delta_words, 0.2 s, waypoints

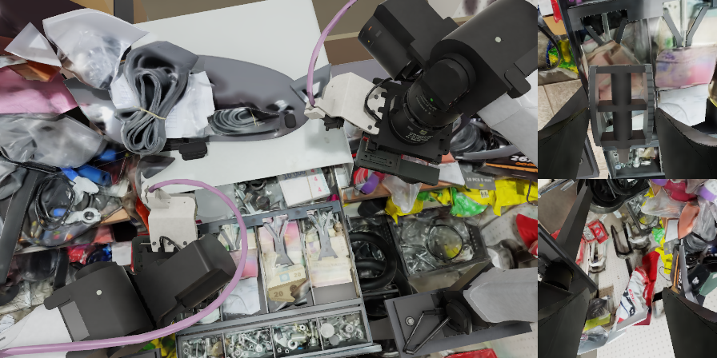R 176 532 246, -10 99 12, 25 -9 96, 68. L -146 649 97, 1 87 50, 100 -1 0, 62. Camera 1916, -3 93 37, 100 4 0

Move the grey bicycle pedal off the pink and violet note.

R left 12 down 9 near 15 tipnear 1 ccw 10 tipright 4 open 1 L left 4 down 8 away 4 tipaway 2 ccw 10 tipright 2 close 22
